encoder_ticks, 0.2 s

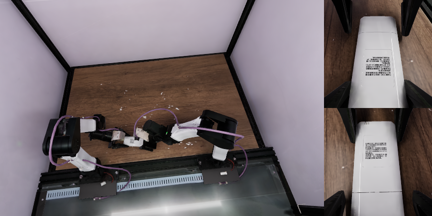R joints 65 100 43 9 -9 -12, 148 74 23, 13 65 -75, 98 -18 1, 74. L joints -3 96 30 -35 56 104, 162 160 14, -15 -81 -56, -98 17 0, 53. Camera -145 -25 921, 48 -3 -88, -11 -99 -2
2787,3189,2532,2145,1941,1911,74,2017,3145,2386,1649,2689,3232,53

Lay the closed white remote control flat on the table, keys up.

2771,3092,2498,2079,1927,1902,75,2019,3138,2390,1645,2678,3229,12
